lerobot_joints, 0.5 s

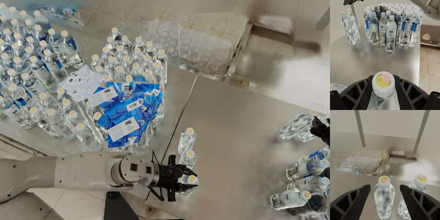R joints -133 -22 160 -95 68 53 11, 419 -612 283, 85 -15 -50, -18 -98 0, 50. L joints 145 47 -150 -137 -99 9 -7, 220 -120 236, -5 -86 -50, -100 6 0, 29. Camera 70 -3 1061, 46 -3 -89, -2 -100 2
{"right_j1.pos": -133.4, "right_j2.pos": -21.8, "right_j3.pos": 160.4, "right_j4.pos": -94.7, "right_j5.pos": 68.3, "right_j6.pos": 53.2, "right_j7.pos": 11.2, "right_grip.pos": 61, "left_j1.pos": 145.2, "left_j2.pos": 46.9, "left_j3.pos": -149.9, "left_j4.pos": -137.0, "left_j5.pos": -99.0, "left_j6.pos": 9.4, "left_j7.pos": -7.2, "left_grip.pos": 35}

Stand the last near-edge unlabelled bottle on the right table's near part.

{"right_j1.pos": -133.4, "right_j2.pos": -21.8, "right_j3.pos": 160.4, "right_j4.pos": -94.7, "right_j5.pos": 68.3, "right_j6.pos": 53.2, "right_j7.pos": 11.2, "right_grip.pos": 62, "left_j1.pos": 146.8, "left_j2.pos": 47.3, "left_j3.pos": -148.7, "left_j4.pos": -136.6, "left_j5.pos": -96.9, "left_j6.pos": 8.2, "left_j7.pos": -6.3, "left_grip.pos": 0}
